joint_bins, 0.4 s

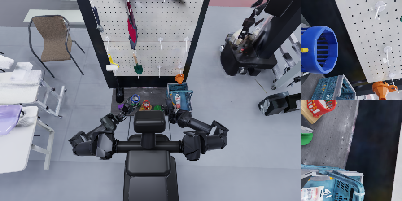R joints -25 -54 62 -121 -70 19 -50, 435 -140 202, 77 16 -61, 25 -97 5, 62. L joints -7 53 -47 -110 26 -4 15, 457 125 246, 84 -52 -16, -54 -80 -26, 62. Camera -184 -17 1480, 46 1 -89, 0 -100 0

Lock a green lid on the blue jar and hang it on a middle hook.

100 163 130 170 78 183 127 149 128 128 128 128 128 128 128 50
